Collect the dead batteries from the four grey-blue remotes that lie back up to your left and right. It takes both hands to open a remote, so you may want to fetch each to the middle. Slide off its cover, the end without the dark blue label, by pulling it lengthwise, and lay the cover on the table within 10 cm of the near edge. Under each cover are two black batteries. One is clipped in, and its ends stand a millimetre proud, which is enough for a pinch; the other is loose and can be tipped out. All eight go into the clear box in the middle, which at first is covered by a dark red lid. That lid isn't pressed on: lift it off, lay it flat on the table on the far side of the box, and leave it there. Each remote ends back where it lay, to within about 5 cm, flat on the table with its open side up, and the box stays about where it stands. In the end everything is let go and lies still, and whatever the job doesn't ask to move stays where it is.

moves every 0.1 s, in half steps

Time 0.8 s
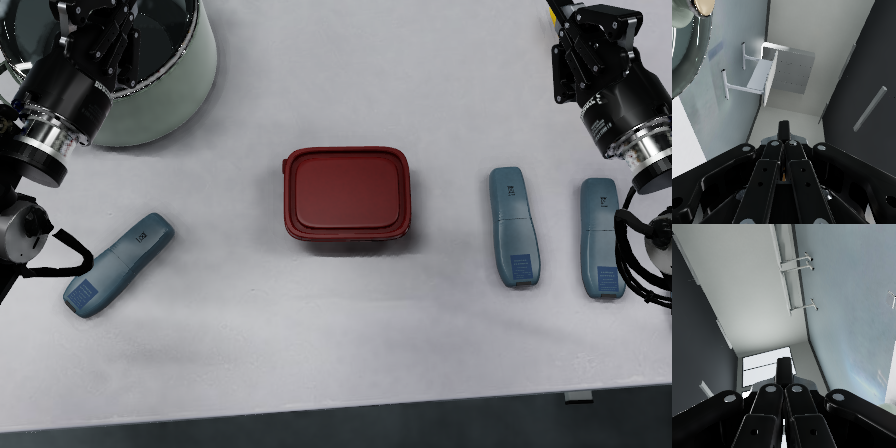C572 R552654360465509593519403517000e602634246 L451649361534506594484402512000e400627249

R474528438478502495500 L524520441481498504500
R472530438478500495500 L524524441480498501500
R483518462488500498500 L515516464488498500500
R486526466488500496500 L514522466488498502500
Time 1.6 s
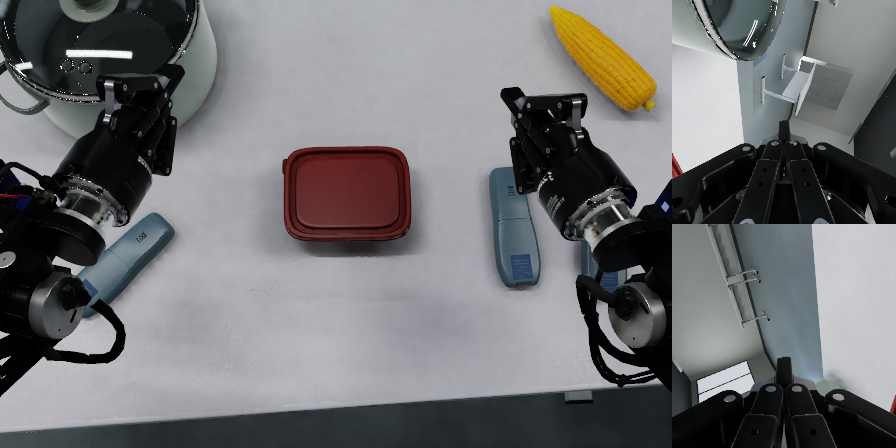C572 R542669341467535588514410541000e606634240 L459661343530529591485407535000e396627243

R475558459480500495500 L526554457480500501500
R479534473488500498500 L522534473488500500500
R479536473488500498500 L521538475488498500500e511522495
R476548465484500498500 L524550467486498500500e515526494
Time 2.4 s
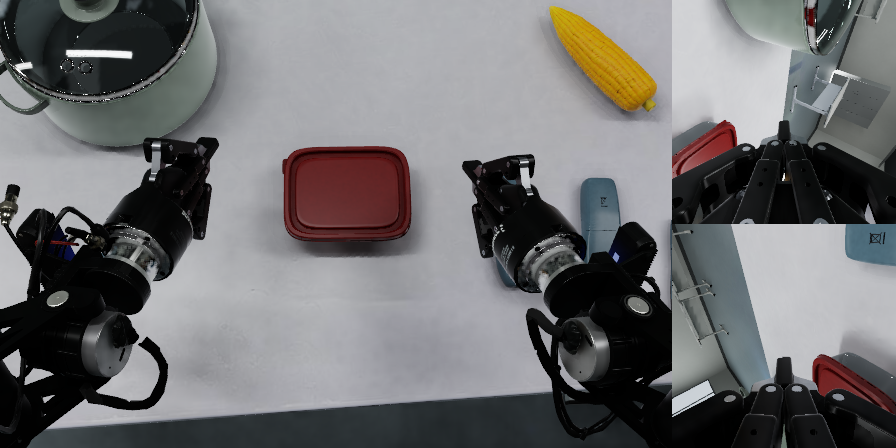C572 R535687328470555578510420560000e602639240 L466679331526548584486416552000e400633242

R471560456480500497500 L530560457480498499500
R473556460480500497500 L529562459482498502500
R474550464482500498500 L527558463482498500500
R479540471486500498500 L522550467484498500500
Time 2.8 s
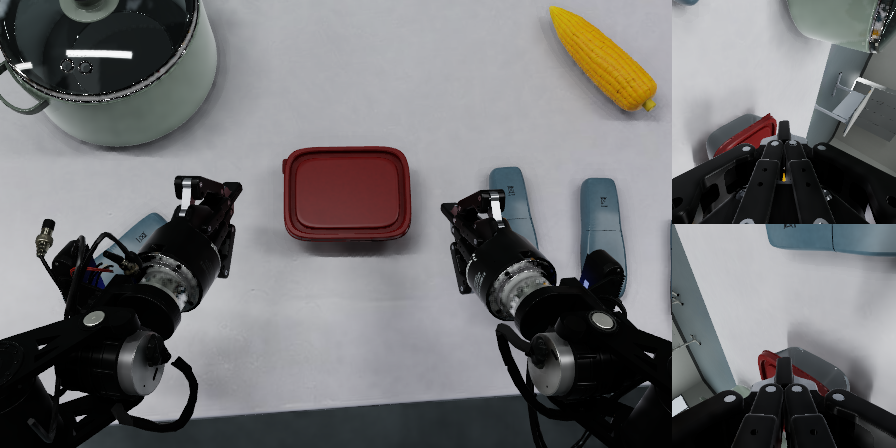C572 R530698320471565570509429570000e599643240 L470690324525558578487423562000e404638241

R484526480492500499500 L515532478490498501500e534558452
R493512491 L515530478490496499500e531544464
R497506496 L514526482490498497500
L512524483492498499500
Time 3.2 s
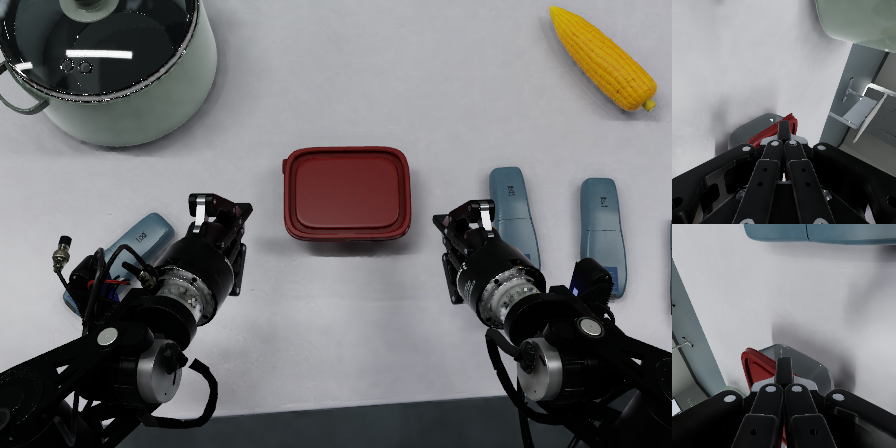C572 R529700319471567569508430571000e597645239 L472696320523563574486427567000e410646235

L507518489494498499500
Re494512487 L509516489494498497500
Re492514485 L507512491
R497504496 L507512491496500499500
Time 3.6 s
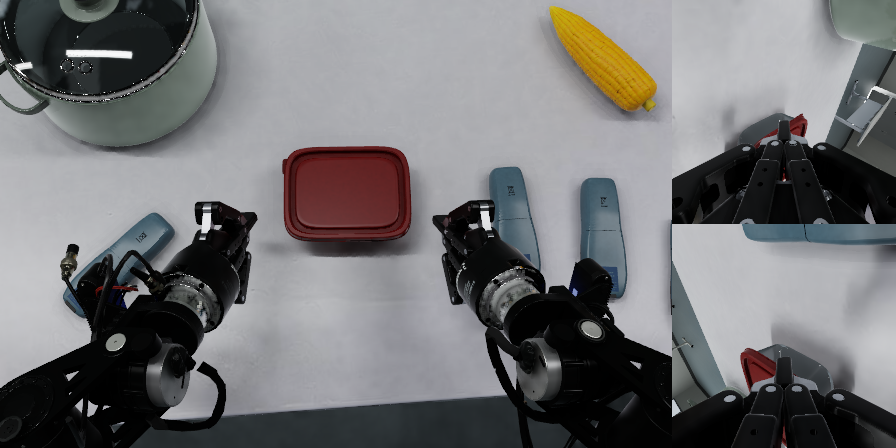C572 R529701318472567568509431572000e596647238 L474699318523565572485429569000e412649233

L507514491494500501500e520518484
L507512493e523520481
L509508493
Re495510489 L504504497
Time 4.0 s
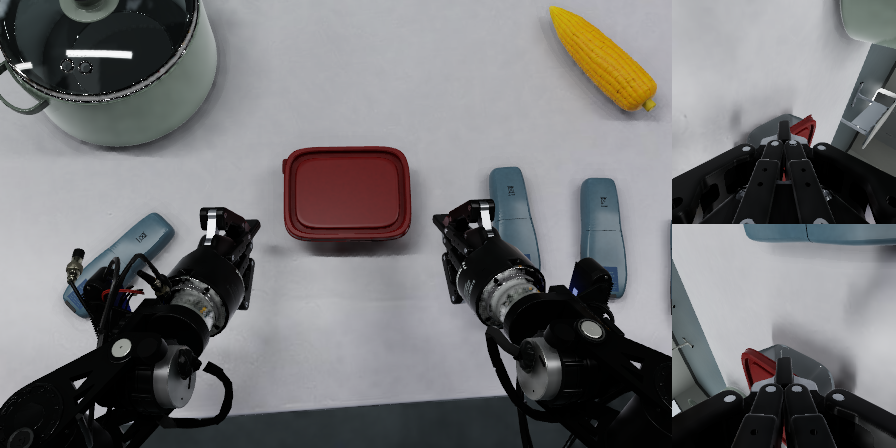C572 R529700319472567569508430571000e596647237 L474700317522567571486430570000e414651230

Re495508489
R498504498
hold
hold
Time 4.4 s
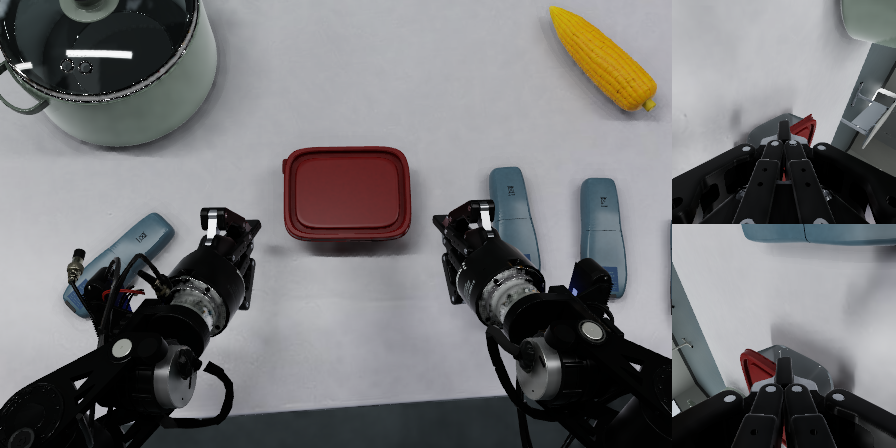C572 R529701319472567568509431572000e595648236 L474700317523567571486430570000e414651230

hold
hold
hold
R497506506 L503508506
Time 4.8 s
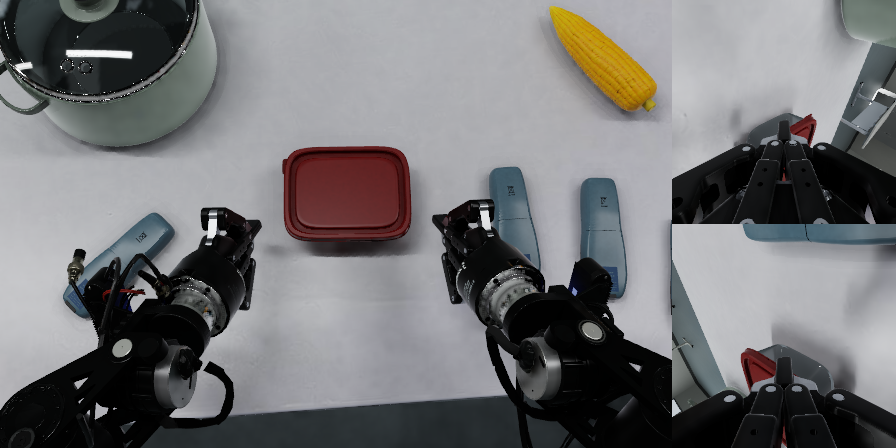C572 R529701319472567568508431572000e595648237 L475701317523567571486430570000e415651231

R493514511 L509514511
R485524520 L515522522
R481530526 L521528529e541520507
R477522519e464522501 L524522521e542518503
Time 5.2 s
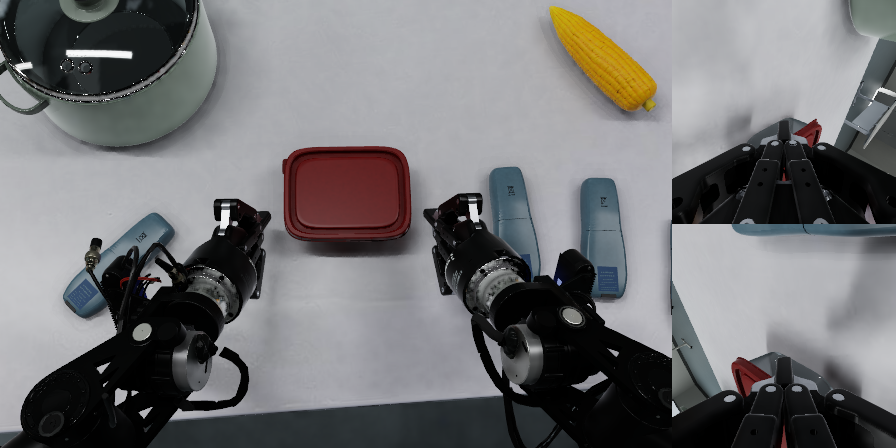C572 R526706323472567569508430571000e591650238 L477706321522567571486430570000e420653232

R476512511e466520496 L525516511
R472508498 L524508505
R476504499 L524498505
R484500500 L518496502
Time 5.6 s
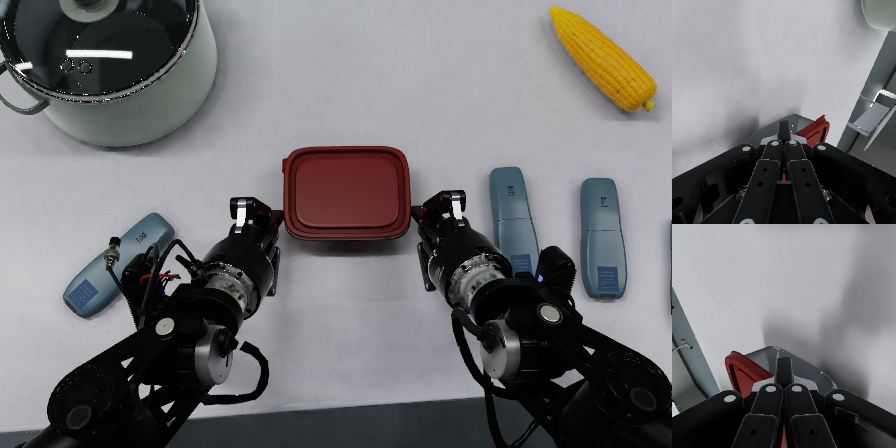C572 R523707324473567569509431571000e586653238 L481708322522567571485430570000e424655233

R486498498 L514496502
R486490498 L514490500
R486484498e491508491 L514484500e508504497
R486472498e495506493 L514470500e504502499
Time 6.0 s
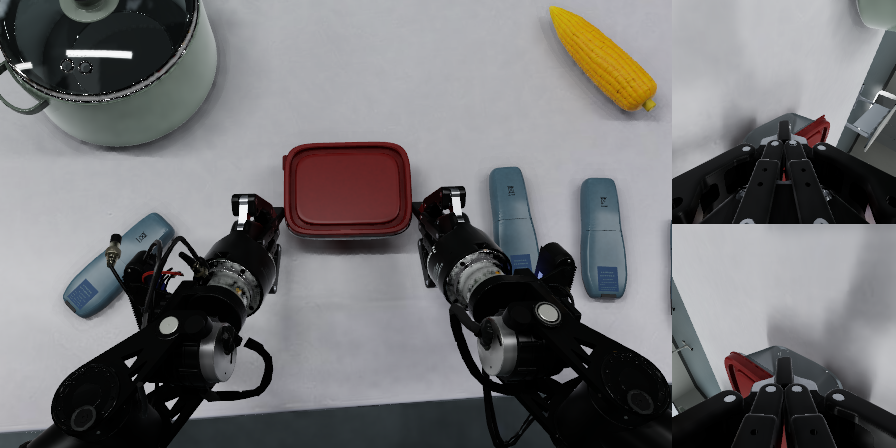C572 R523706324474567569508430571000e585653238 L481706323521567571486430570000e425655233

R485466494 L512464498
R485466508 L511464511
R483468524 L511468528
R482480546 L508480549
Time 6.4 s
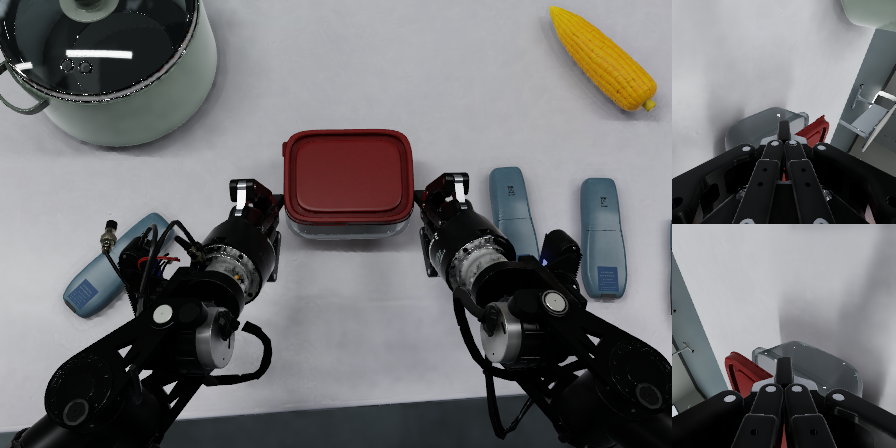C572 R523701328474568569509431572000e585652241 L481701326521567571485431570000e425654236

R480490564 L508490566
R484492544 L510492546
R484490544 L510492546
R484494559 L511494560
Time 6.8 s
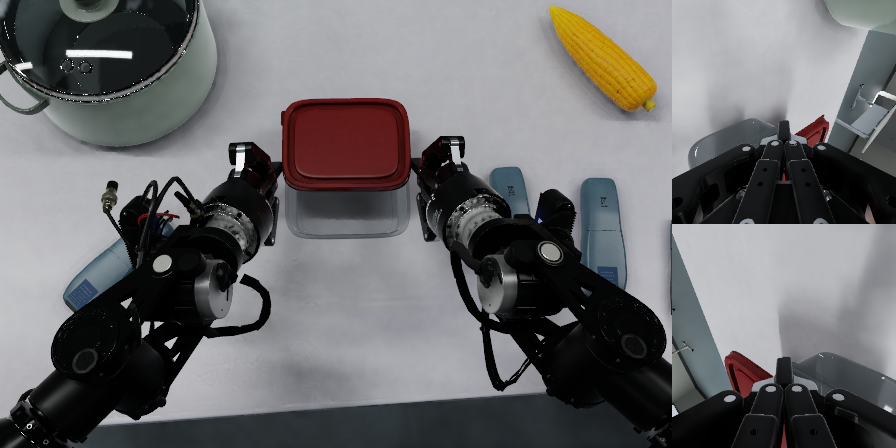C572 R521701338472568568508431572000e581650247 L481701337522567570486431571000e428652243

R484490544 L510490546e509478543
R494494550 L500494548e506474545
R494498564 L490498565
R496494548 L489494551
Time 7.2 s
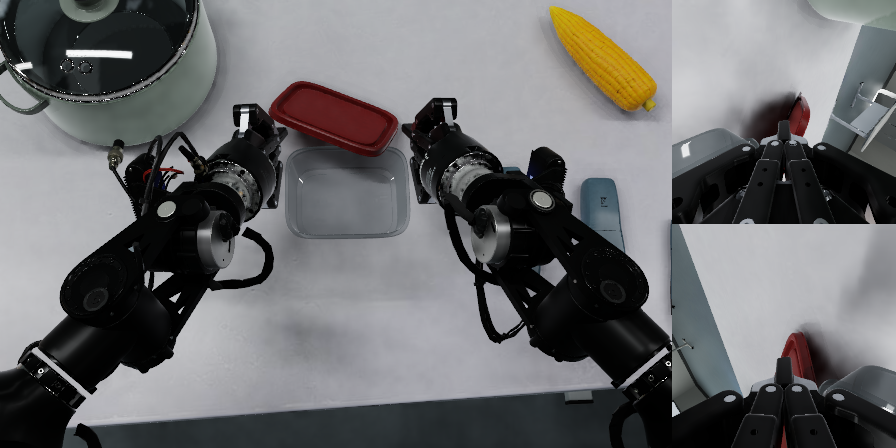C572 R520701349472567568508431572000e575647254 L481701347523567571486431571000e431648252

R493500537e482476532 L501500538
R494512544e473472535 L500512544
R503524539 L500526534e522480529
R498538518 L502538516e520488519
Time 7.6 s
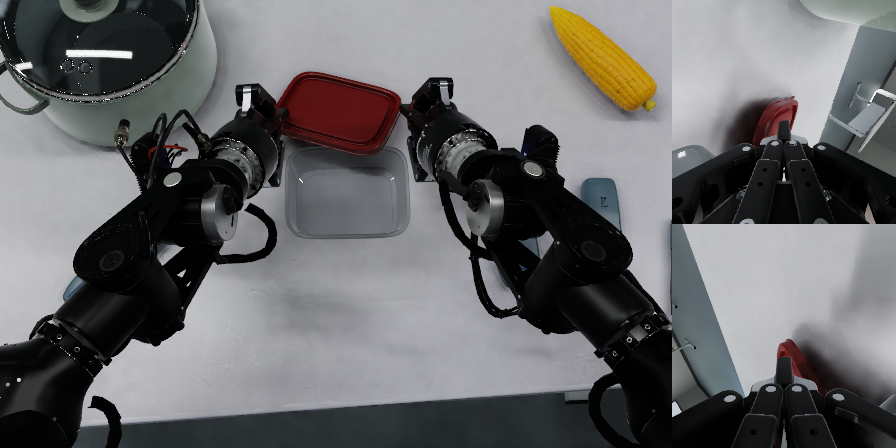C572 R520705356472567569509430571000e569643259 L481705354523567571485430570000e436645257

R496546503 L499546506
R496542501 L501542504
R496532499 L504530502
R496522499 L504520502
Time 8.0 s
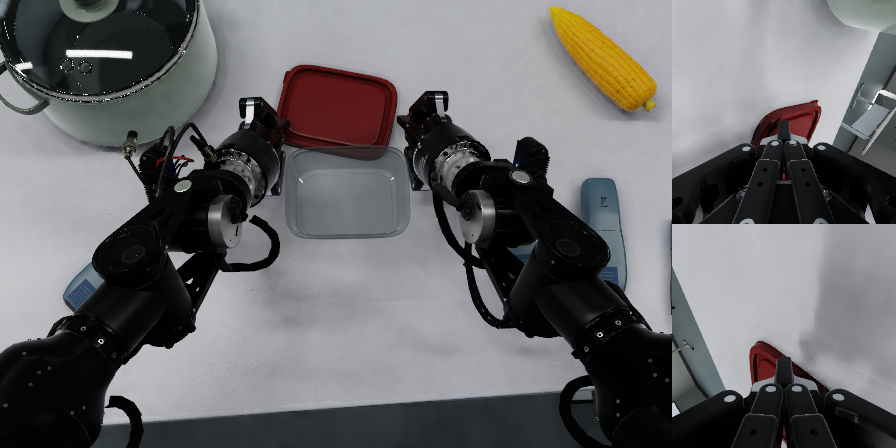C572 R520712356472567569509431571000e564644260 L481713355523567571486430570000e440645258

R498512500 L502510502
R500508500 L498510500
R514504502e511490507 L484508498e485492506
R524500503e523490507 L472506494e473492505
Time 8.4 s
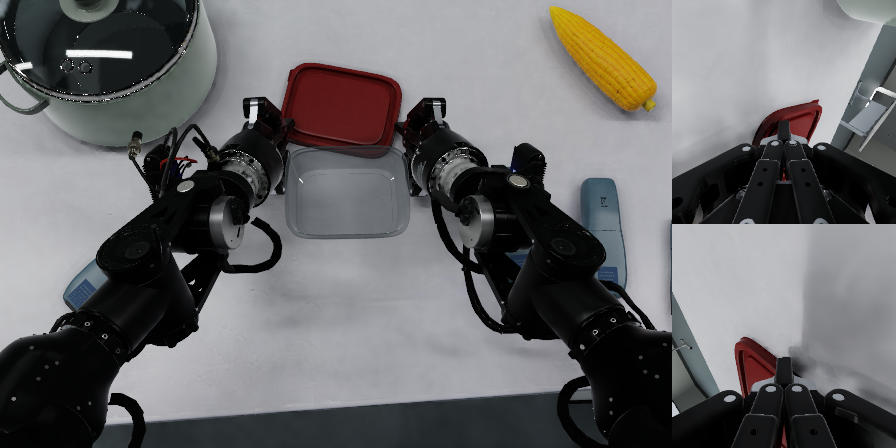C572 R520715355471567568509431572000e565643260 L482713355525566571485430570000e440644259

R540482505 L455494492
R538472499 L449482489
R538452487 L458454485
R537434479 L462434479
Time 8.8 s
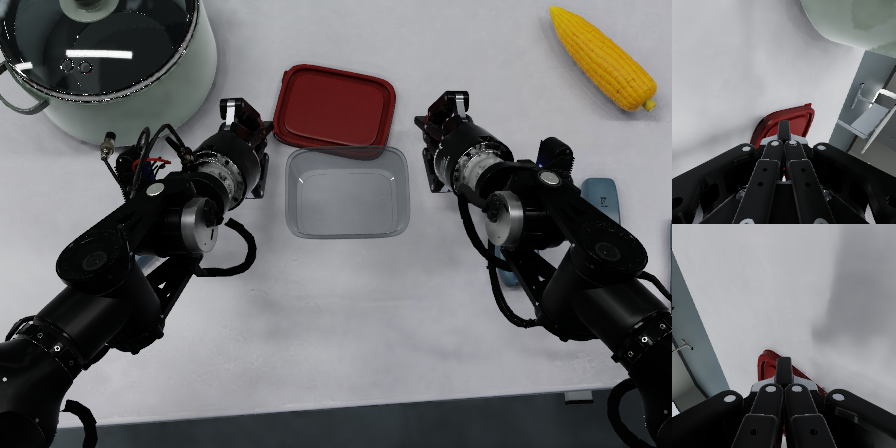C572 R526707353471567568508431572000e575642259 L476707351523567570486431571000e430643256

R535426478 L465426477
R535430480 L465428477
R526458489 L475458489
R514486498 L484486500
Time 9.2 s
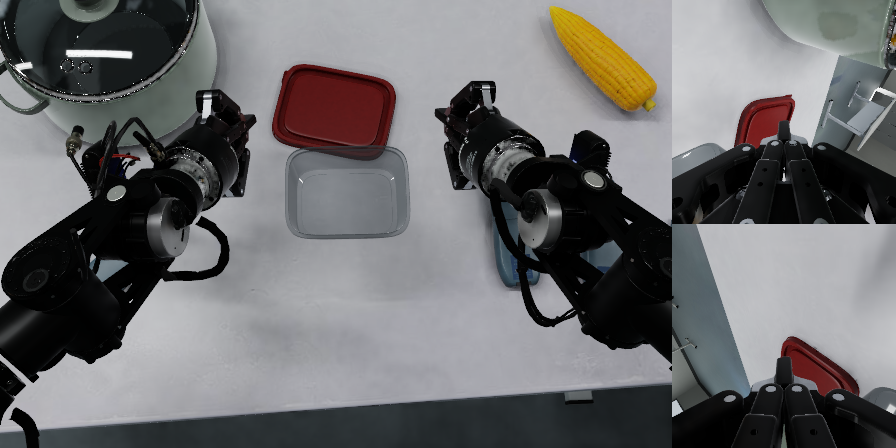C572 R530696350471567569508430571000e585640257 L472696348524567571486430570000e420641254

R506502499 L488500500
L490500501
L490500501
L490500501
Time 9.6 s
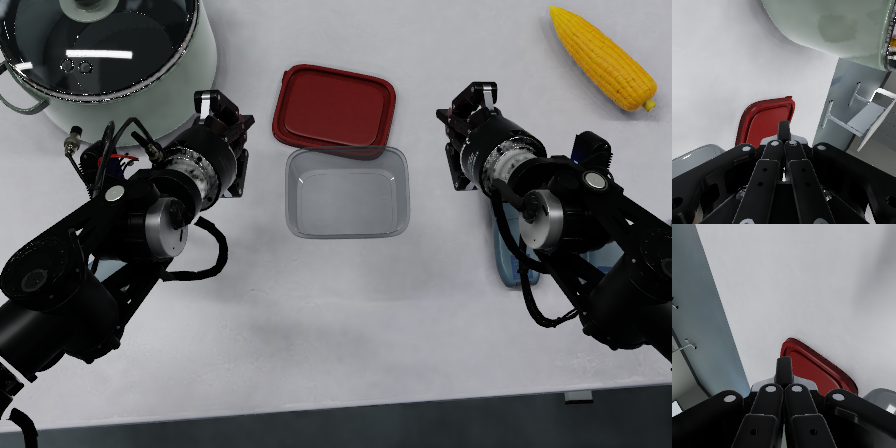C572 R530696350471567569508430571000e585640256 L471696348523567571486430570000e420641254

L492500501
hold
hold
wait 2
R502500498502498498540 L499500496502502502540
